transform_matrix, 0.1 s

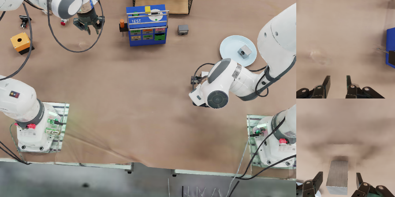R 238 -218 30, 59 -3 -80, 4 100 -1, 64. L 390 309 142, 0 0 -100, 15 -99 0, 29. Camera -250 19 1061, 34 2 -94, 6 -100 0
right matrix: -0.803 0.043 0.594 0.238 0.029 0.999 -0.033 -0.218 -0.595 -0.009 -0.804 0.030; gripper: 0.064
left matrix: 0.988 0.153 0.002 0.390 0.153 -0.988 0.002 0.309 0.003 -0.001 -1.000 0.142; gripper: 0.029

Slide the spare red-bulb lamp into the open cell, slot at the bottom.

right matrix: -0.799 0.045 0.599 0.238 0.031 0.999 -0.034 -0.219 -0.600 -0.009 -0.800 0.033
left matrix: 0.988 0.152 0.004 0.390 0.152 -0.988 0.002 0.309 0.004 -0.001 -1.000 0.142; gripper: 0.030
